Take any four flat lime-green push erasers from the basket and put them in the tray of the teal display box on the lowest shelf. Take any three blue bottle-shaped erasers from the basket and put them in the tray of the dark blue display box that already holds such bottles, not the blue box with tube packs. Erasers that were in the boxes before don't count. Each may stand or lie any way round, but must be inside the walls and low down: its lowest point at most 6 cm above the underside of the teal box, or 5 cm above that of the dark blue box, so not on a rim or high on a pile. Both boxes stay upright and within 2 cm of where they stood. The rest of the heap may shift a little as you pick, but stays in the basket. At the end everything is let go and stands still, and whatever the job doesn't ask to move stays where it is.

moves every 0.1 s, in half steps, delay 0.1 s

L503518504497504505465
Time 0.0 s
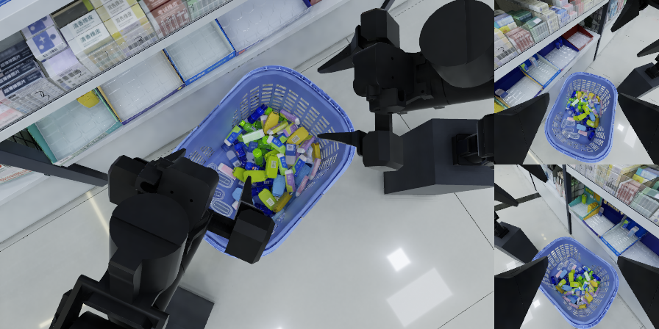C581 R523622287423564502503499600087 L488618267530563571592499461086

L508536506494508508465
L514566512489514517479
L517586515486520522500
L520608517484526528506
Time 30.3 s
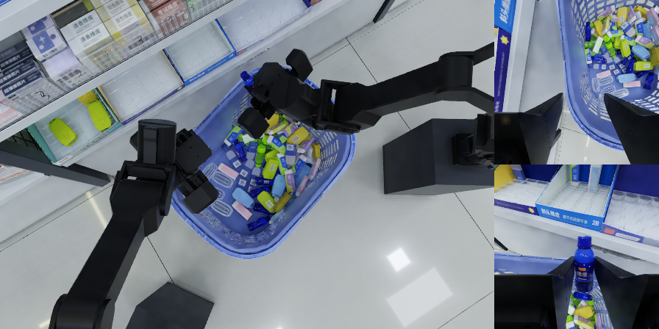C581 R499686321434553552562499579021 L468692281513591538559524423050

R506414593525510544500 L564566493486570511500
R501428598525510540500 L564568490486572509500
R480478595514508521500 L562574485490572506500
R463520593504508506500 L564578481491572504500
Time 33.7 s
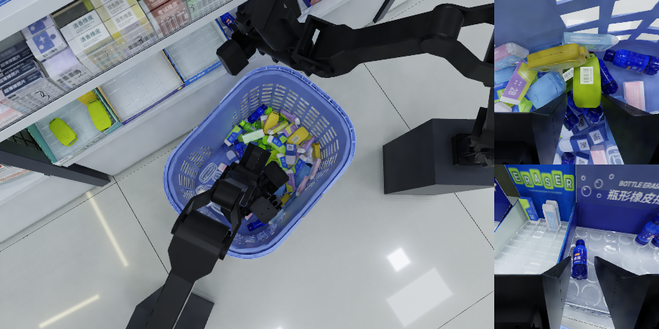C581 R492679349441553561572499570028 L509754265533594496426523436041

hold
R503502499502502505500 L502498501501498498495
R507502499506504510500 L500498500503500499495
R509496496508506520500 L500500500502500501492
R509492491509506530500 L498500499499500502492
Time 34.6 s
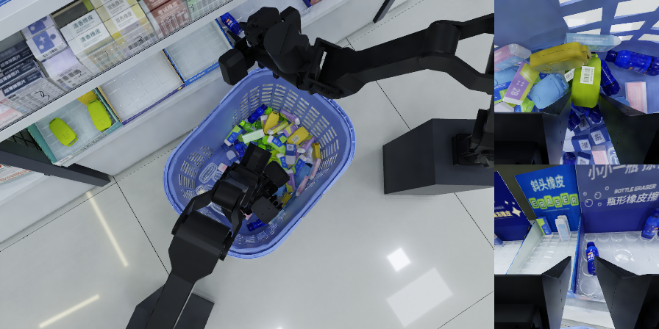C581 R491674341434540564574518565028 L509754265534594497427524436031

R623480476488486458500 L488498510499500502506
R630492484494480463500 L486494511
R614494493499478472500 L486468509
R598498494498480477500 L486442506
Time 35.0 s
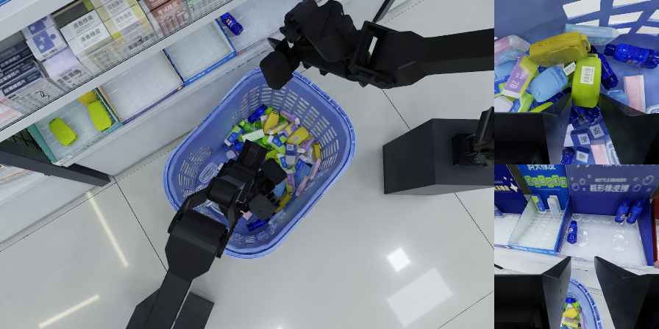C581 R514670337440560553570506571028 L507752267533594496427523436031

R570504495498486483500 L487430500
R549502496499492488500 L487428500
R524502497500496496500 L489442499
R508502497 L493458501
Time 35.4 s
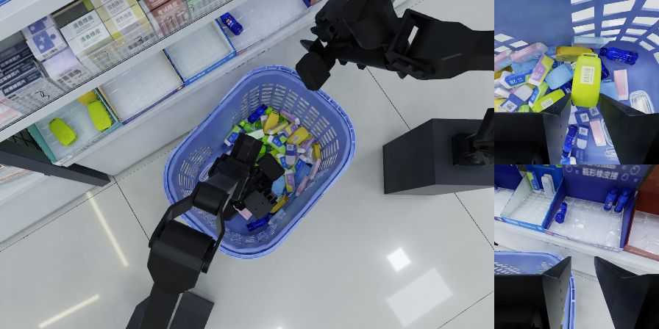C581 R527670336443567548564500577028 L505739268533594496427523436031

L496482498
L499494497
hold
hold
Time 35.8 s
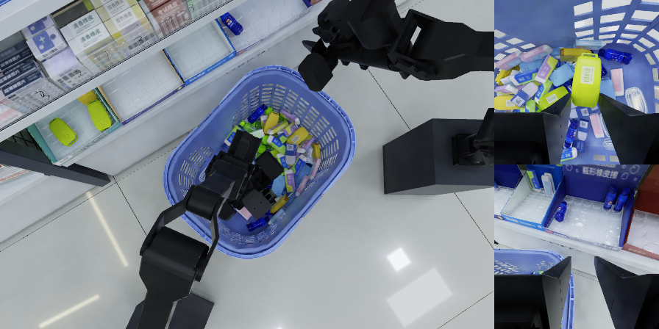C581 R528670335443567547564500577028 L504736268533594496427523436031

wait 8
R498502499500500500512 L493486510500490500500
R499506497499500497512 L485472517503480499500
R495508493497496496505 L469450529503464499500
R492512489497494496500 L458434537504452500500
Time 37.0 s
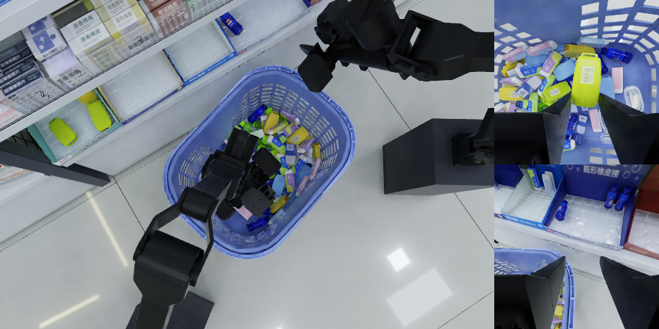C581 R527671335443567547563500578041 L502732270533594500433524430031

R489518486496492494500 L444416543506440496500
R489522478496492491500 L435410543509432496500
R482530473495488488500 L430412540513430493500
R482536468494486486500 L428418535514430491500
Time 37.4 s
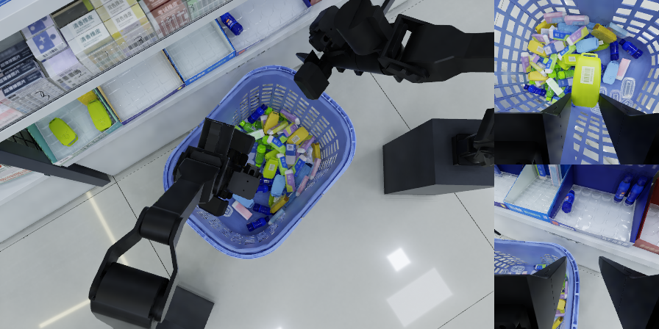C581 R526675332444572542559499581040 L491715279531593519467529410031

R478544459493482483500 L425426529516430486500
R475550453492480480500 L425430524519432485500
R470560444490476477500 L424436521522432484500
R469566441489474474500 L423440519523432482500
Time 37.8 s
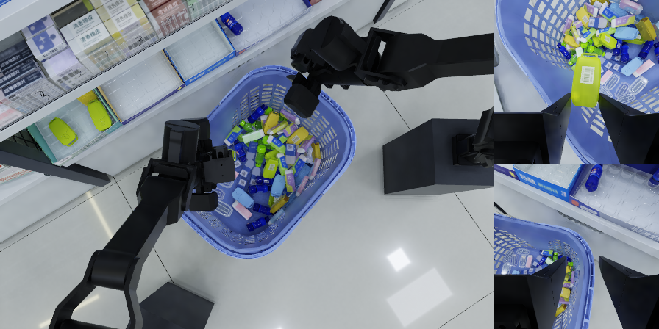C581 R521684323449580531548497588040 L476700285523587544515541410031

R464576430488470471500 L420446515523434481500
R463584423486466470500 L420446515526434480500
R464586416486464470500 L420448511527436478500
R466586417486466470500 L418450510530436477500
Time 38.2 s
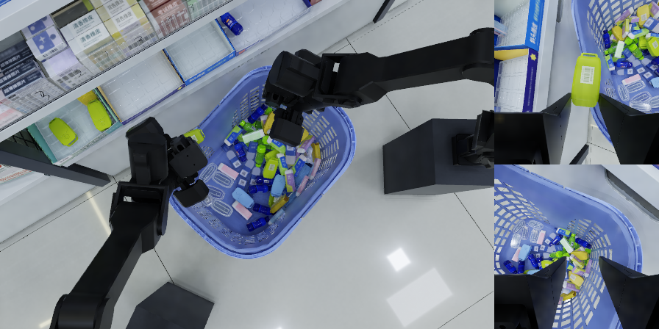C581 R515699309462591513527498596040 L461689288507575565557550436031

R468588418486468470500 L418454507531436475500
R469588416487466473500 L418456507532436474500
R472588418487466473500 L416460506532438474500
R473588416488466476500 L415462503533440472500
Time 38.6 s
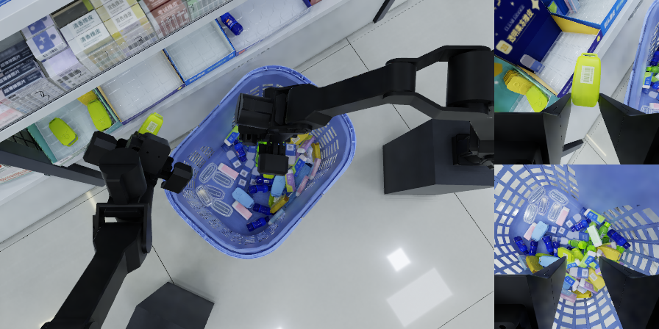C581 R509717293480598497505504600040 L445680290486560579585548479031

R476590416487466477500 L416468502533442472500
R480592417487468477500 L416472502533444470500
R487582430489472481500 L417486504530446468500
R492572442492476485500 L416494506526446466500
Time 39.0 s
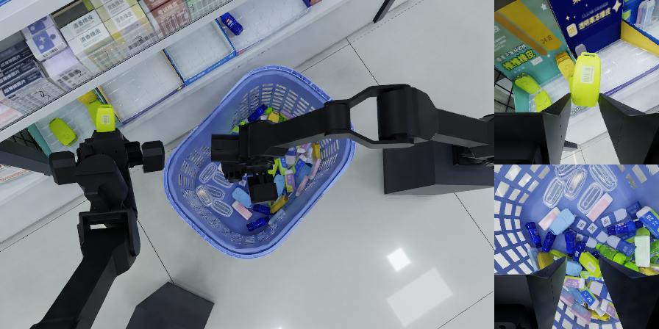C581 R505735277498599485483514598040 L428674291463547580592530525031

R493552461494482490500 L426518513515448463500
R496534473495488493500 L438536520505452460500
R497516487496494498500 L468540519495468466500
R500506496 L489534512489480474500
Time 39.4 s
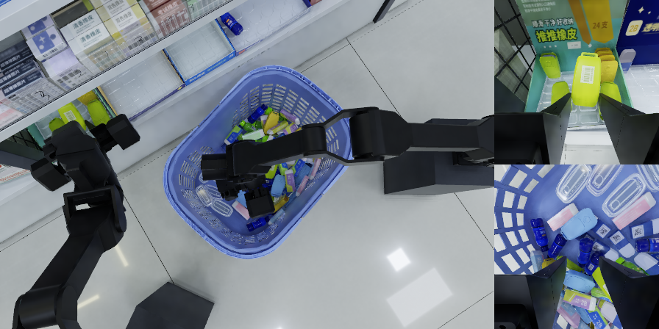C581 R504744269506598481474520594040 L414678294449552569582505558031

L501522507488492485500
L503512504489496490500
L504506502496498495500
hold
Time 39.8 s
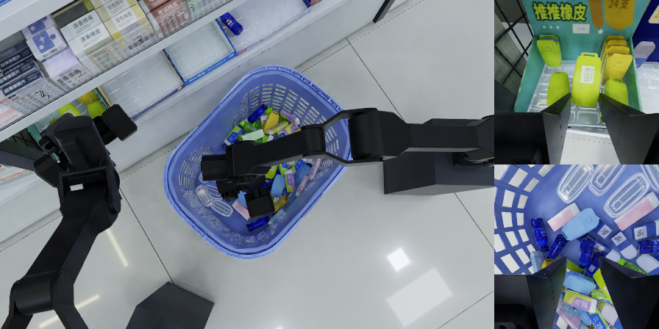C581 R504745269507598481473520594040 L414682295450562561578501563031

hold
hold
hold
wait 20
R501510503500508509495 L498500499500500500514
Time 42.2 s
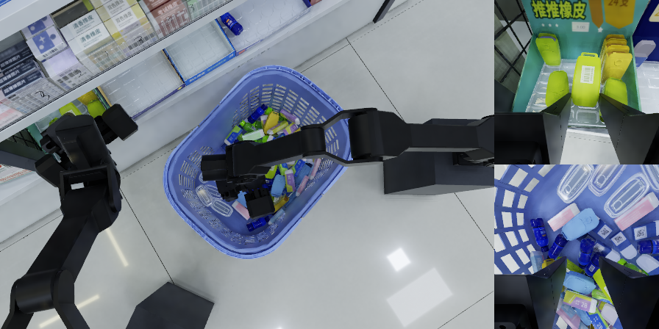C581 R504745269507598481473520594040 L414682295450562561578501563031

R502520505500518518495 L500500500500500500509
R502530505501522521493
R501534503502520519500 L500500500500500500495
R499532502501512512500
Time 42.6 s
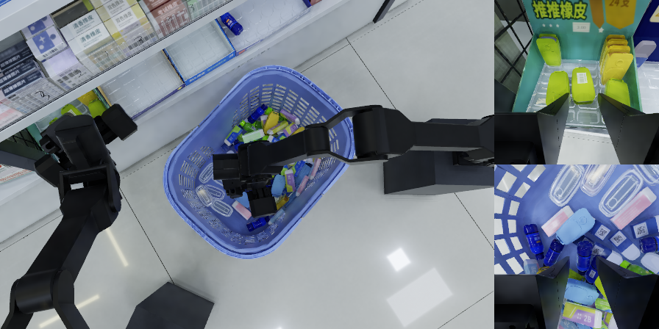C581 R504749270494598481481518597030 L414682295450562561578501563037

R498528499500506504500
R499522497
R498520495
R498520495
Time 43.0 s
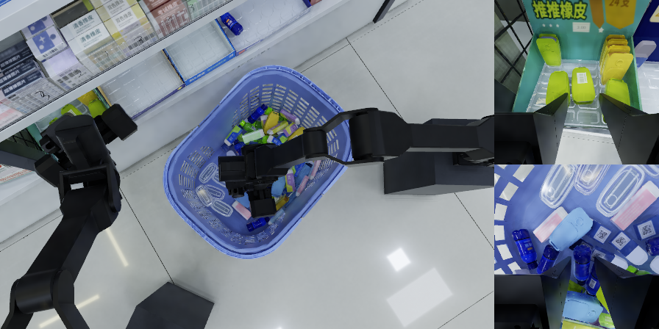C581 R504754269489598482485517597029 L414682295450562561578501563038

R496516498
R498512499
R498510499
R500506500
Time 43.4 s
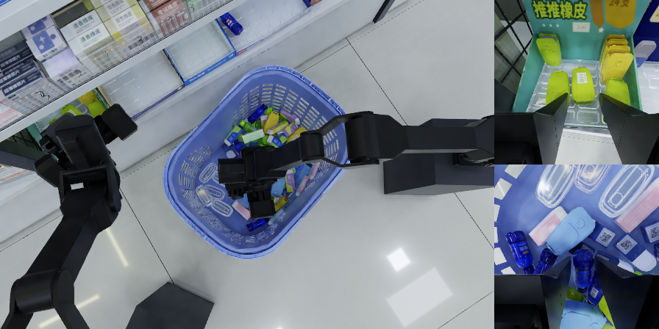C581 R503757269489598482485517597029 L414682295450562561578501563038

R501504498
hold
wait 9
R500500500500500500495 L503494499503504504500
R502500501500500500495 L506488496507506508500
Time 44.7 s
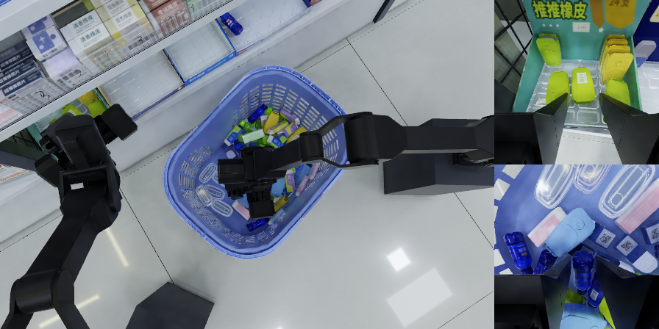C581 R503758269489598482485517597028 L414682295450562561578501563038

R499500502500500500492 L529476492503514511500
R501500498500498500492 L549466487498518512500
R500500500500500500495 L568468468488528501500
R502500501500500500492 L576474449480534490500
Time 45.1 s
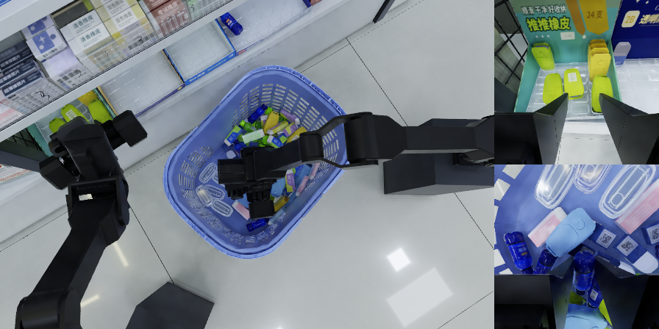C581 R503758269489598482485517597022 L421677293453558566584505555038

R497490501500500500495 L563476435487530486500
R496480500500500500495 L547476430494526490500
R493456501500500500506 L528480445496518494500
R494436504 L521486464498512495500
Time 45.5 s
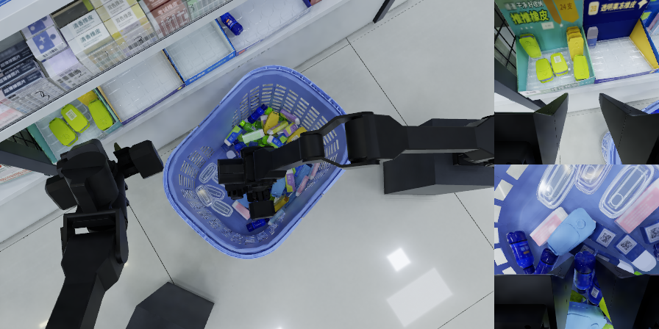C581 R503756269489598482485517597021 L432672281471566569593502537038

R493426505 L511492483
R497428505 L504498493
R496444503
R499460502
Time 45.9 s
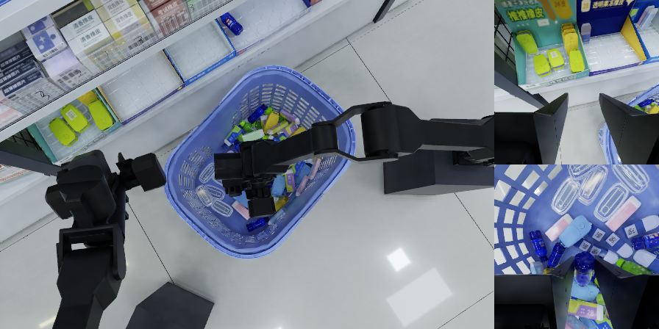C581 R503743270490598482485516598021 L434671277475567570594500533038

R497478501
R497492501
hold
R496496500
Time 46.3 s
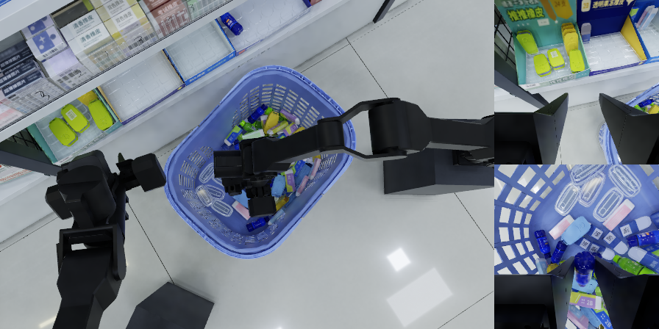C581 R503739270490598482485517597021 L434671277475567570594500533038

R496496500
R496496500
R497498501
R496498498
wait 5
R497486510500506504500 L509504505497510505511
R496474521497510510500 L515510506495518509511
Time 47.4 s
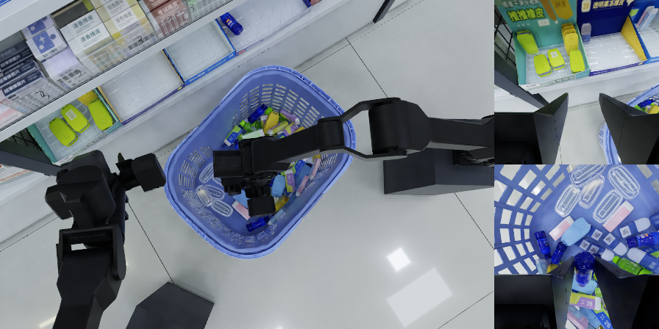C581 R502739270490598482485517597021 L434671277475567570594500533038

R493450539496518521500 L530516511491534518506
R493432553495526527500 L540522514490544524500
R494412569494534533500 L550528517487556529500
R494402578493540539500 L555530519487564534500
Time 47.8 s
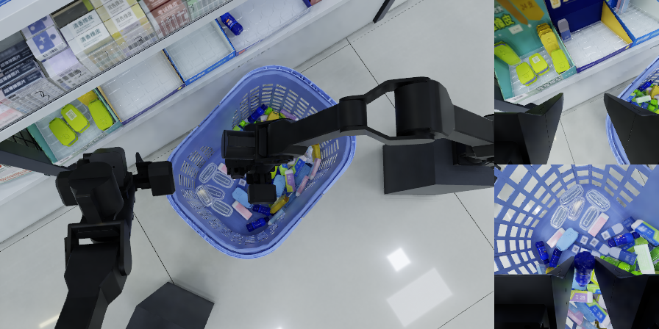C581 R501728278472594482496517598021 L441674279484569571599514508050

R495398583493542544500 L558534519487568534500
R497396584494540546500 L558536519489566535500
R500396583493540548500 L558538514489566535500
R502396584495542549500 L558538514491566536500
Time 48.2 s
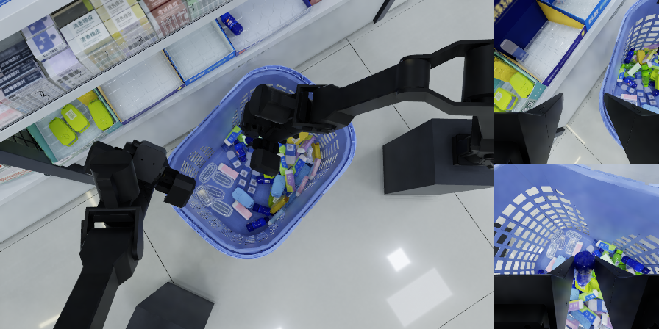C581 R500707294441580491518524596021 L452681283501573568586534462050

R506398584495542549500 L558540514492568534500
R506396584494542551500 L559542512492568532500
R509398588495542554500 L558544510494568533500
R511400589494542555500 L558546510494568533500
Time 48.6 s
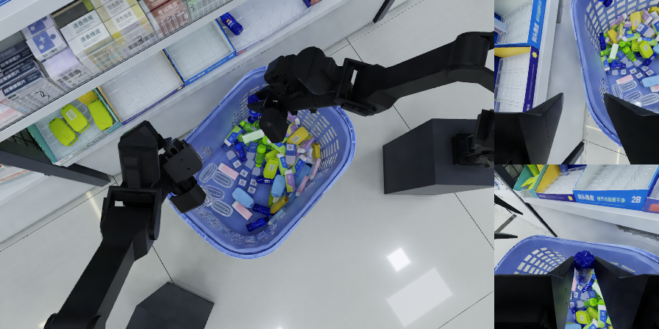C581 R500687311417554510534536587021 L464689285514579560549546426050

R511406596494544555500 L559548508496568534500
R514412604493546553500 L557548507497570532500
R510442611493548544500 L555550506498568530500
R507468618492548534500 L556550504499568529500
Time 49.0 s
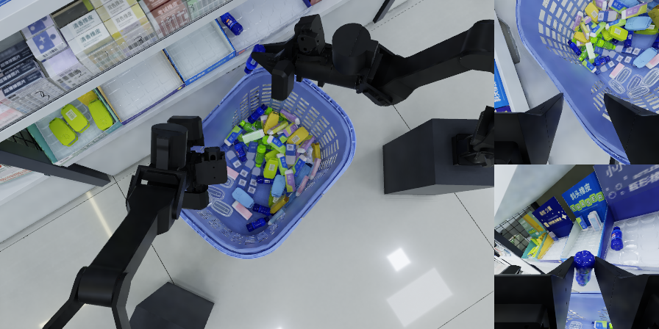C581 R501669331409522536542553573021 L475698286523585548499549413050

R505508608484544510500 L555552503501566530500
R503536598476538490500 L555554502501566530500
R504546558472524472500 L556556500503568529500
R504538527472514467500 L555556499503570529500
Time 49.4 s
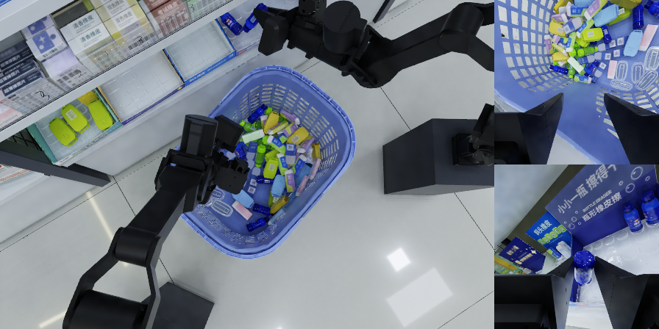C581 R502671351423525558559562552021 L486709287526590536450544425050

R502520505478506473500 L555558497503570529500
R501512503483504480500 L555558497504572527500
R499504502490502488500 L555560494504572527500
R499502502496502491500 L555560494507572526500
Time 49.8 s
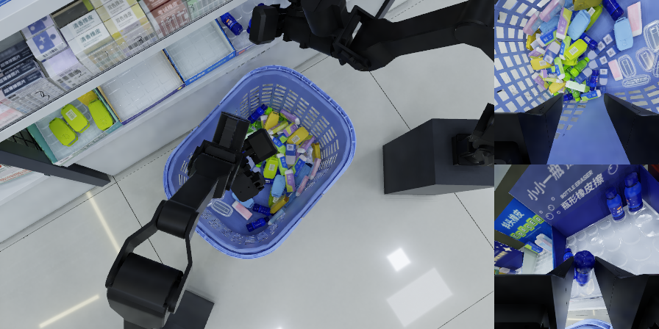C581 R503676353432546556572557540021 L497720286525594525414533461050

L554564492507572526500
L554564492507570526500
L544556493504562522500
L539548495503554520500
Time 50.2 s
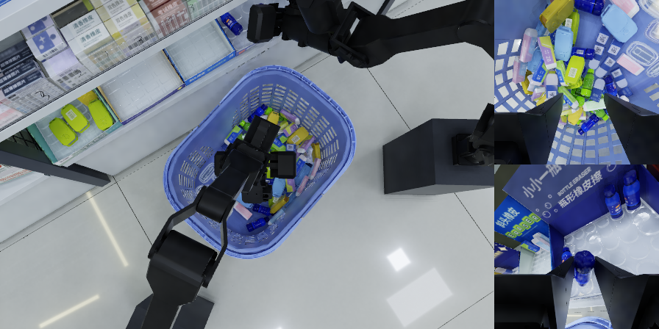C581 R503676353433549556573556539021 L507732284519597517402518509050

L524534497504538513500
L518524496504526509500
L507512499501512503500
L502506501
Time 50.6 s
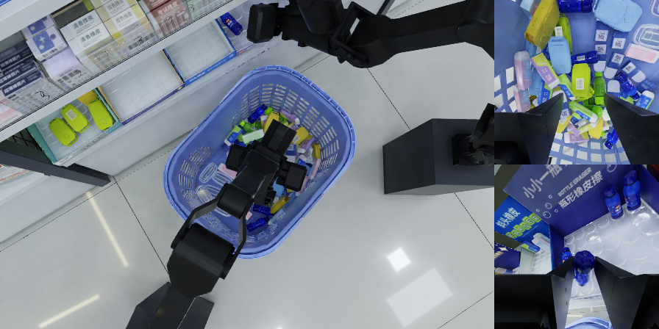C581 R503676353433549556573556539021 L512739283516598515406510533050

hold
hold
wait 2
R500500500500500500514 L504512502499498502495
R500500500500500500509 L505524503496498503495
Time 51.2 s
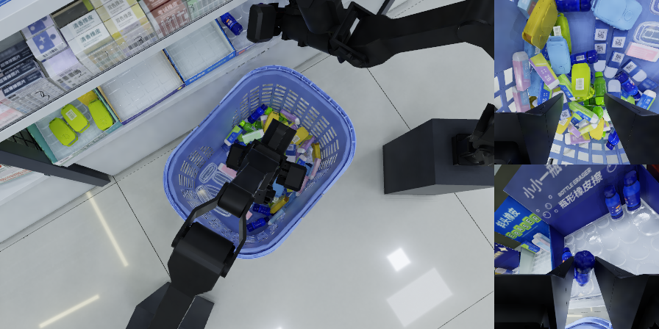C581 R503676353433549556573556539023 L512739284516598515406510534048

L507534504495498504494
R501500498499500502495 L507538504
R500500500500500500505 L505534503
L504528502
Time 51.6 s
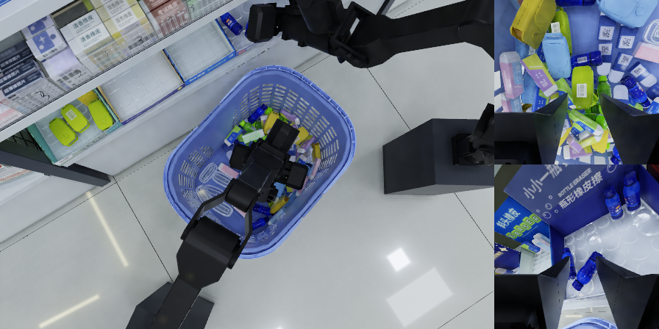C581 R503675353433548557573556539029 L513746284514598513406509533039

L504524505
L503522504
L503518504
L504514502
